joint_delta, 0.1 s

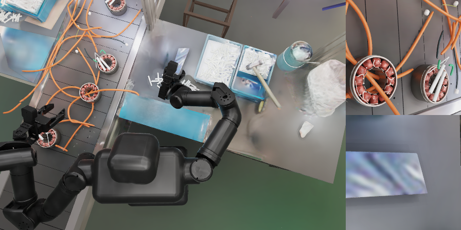R joints 97 -145 -62 -108 -118 -27 -75, 536 -154 27, 69 -26 -68, -35 -94 1, 70. L joints 55 40 83 -147 57 66 -39, 286 433 196, 67 -27 -70, -39 -92 -2, 55. Camera 99 -124 1268, 14 0 -99, -1 -100 0

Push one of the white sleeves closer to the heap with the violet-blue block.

R456534485421493510451501 L500500500500500500500501
